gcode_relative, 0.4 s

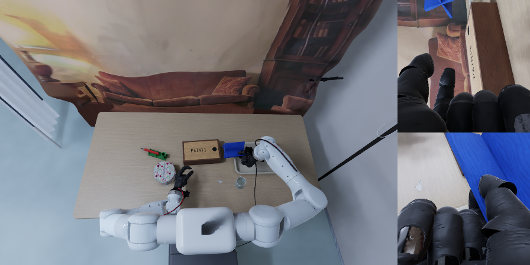R 449 -238 166, 75 49 -44, 52 -2 86, 6, tips 15 -139 183, 9 -156 184, -6 -135 119, 4 -134 105, 26 -135 103. L 364 55 153, 53 -73 42, 80 28 -52, 24, tips 17 135 190, 19 170 187, -2 143 106, 14 142 90, 39 133 86. Camera -103 27 1410, 50 -2 -87, -4 -100 0

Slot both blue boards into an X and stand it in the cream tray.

T1 G91 G1 X1.1 Y-45.0 Z-7.5 A-2.9 B-0.7 C-6.7 S0.0
T2 G91 G1 X0.0 Y0.0 Z0.0 A0.0 B0.0 C0.0 S26.9
